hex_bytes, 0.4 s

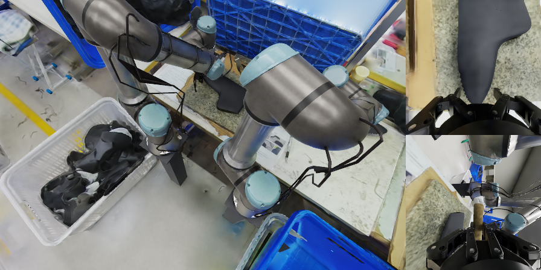R 213 775 524, -92 36 14, -37 -93 -3, 25. L 17 916 743, 0 100 -1, -59 0 -81, 87. Camera 954, 0 91 41, 100 0 0

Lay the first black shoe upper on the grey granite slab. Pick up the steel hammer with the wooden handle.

7AA7DC9E56F075F8BEFFA800800800800800800009
